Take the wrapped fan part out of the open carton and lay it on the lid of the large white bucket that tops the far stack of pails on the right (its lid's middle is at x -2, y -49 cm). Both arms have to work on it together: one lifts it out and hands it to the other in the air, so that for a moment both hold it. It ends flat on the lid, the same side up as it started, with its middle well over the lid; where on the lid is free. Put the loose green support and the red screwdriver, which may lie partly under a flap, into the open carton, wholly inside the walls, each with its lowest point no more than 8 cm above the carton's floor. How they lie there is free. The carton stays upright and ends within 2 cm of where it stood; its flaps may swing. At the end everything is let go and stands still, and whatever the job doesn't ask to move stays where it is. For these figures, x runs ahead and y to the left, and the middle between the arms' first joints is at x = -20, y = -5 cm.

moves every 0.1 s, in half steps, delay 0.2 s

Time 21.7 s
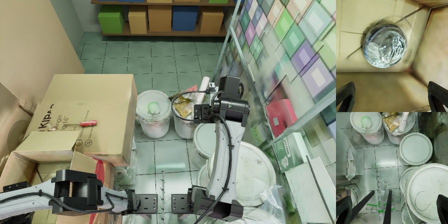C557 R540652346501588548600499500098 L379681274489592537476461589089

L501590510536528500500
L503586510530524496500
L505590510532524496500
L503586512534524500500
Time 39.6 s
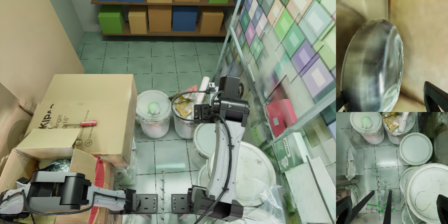C557 R540652346501588548600499500098 L377708304499561579498421561076

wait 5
L503504510
L503508518
L505510524500498496500
L509510523500498494500
L514508527500500492500
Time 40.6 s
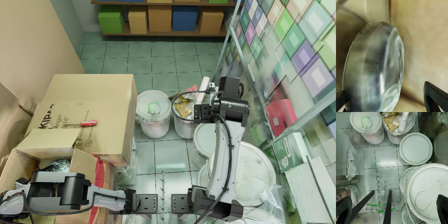C557 R540652346501588548600499500098 L375708303497562579500421562076

L514506531500500494500
L514506533500502494500
L516504535500502494500
L514502533
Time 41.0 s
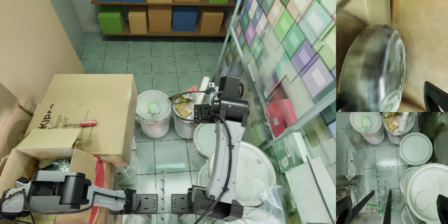C557 R540652346501588548600499500098 L375709305497562578499422562076

L514500527
L515498521
L515496519502500496492
L515496517502502496492
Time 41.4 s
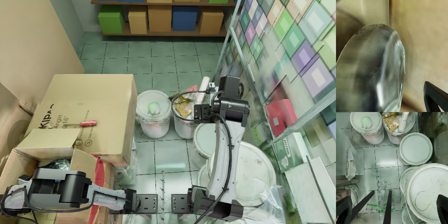C557 R540652346501588548600499500098 L375711307498563578498422563076

L513496517502502496484
L509492515502502498484
L507492510502500498484
L506494506502500500484
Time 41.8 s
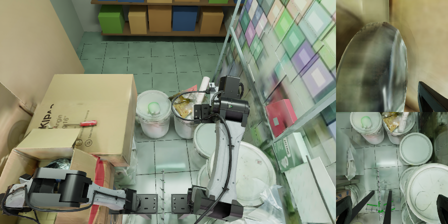C557 R540652346501588548600499500098 L376711308499563578497422563059

L502496504502500500484
L500498502502500500484
L498498502502500500484
L498498504504500500484
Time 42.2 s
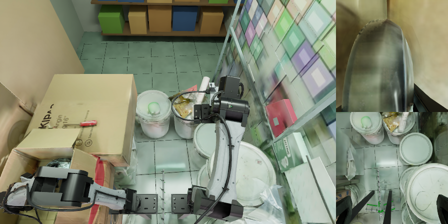C557 R540652346501588548600499500098 L377710309499563578496422563040

L498498502504500500492
L498498502504500500492
L498498502504500500492
hold
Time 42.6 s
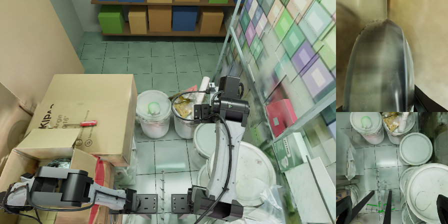C557 R540652346501588548600499500098 L377710309499563578496422563039

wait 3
L498472492
L499446482506500500490
L493420476508500504490
L482404473507502514490
L478394473507500518490
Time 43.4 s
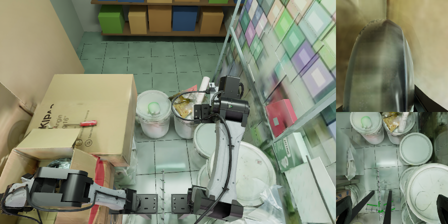C557 R540652346501588548600499500098 L379708308503561579491422561039

L482390473507498520490
L485410475505496520490
L487412477505494518490
L491410479507494512490
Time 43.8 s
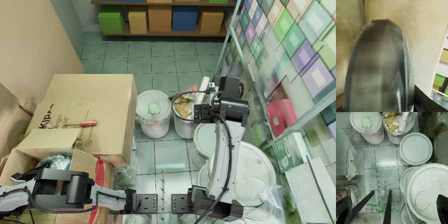C557 R540652346501588548600499500098 L378693307501555584492417555039

L493404482507492512490
L494402496509494515490
L499402512509494515490
L503406522509496511490
